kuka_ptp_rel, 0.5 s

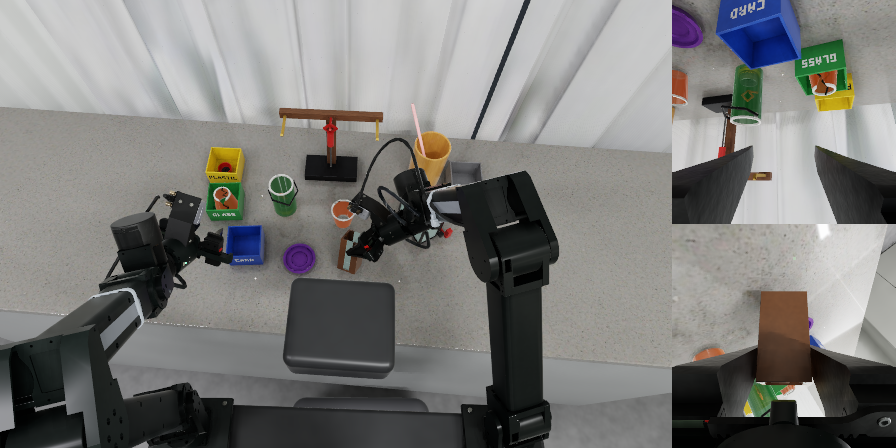R joints 17 130 72 -19 -45 -32, 354 -20 74, -7 71 -70, -77 41 49, 42. L joints 14 80 26 11 23 22, 336 265 184, 74 -22 -64, 29 96 0, 47. Camera -17 17 920, 45 1 -89, 2 -100 0

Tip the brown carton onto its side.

R: PTP_REL {A1 0.64, A2 -2.68, A3 -4.77, A4 6.21, A5 2.89, A6 23.44}
R: GRIP(31.5)
L: GRIP(48.1)
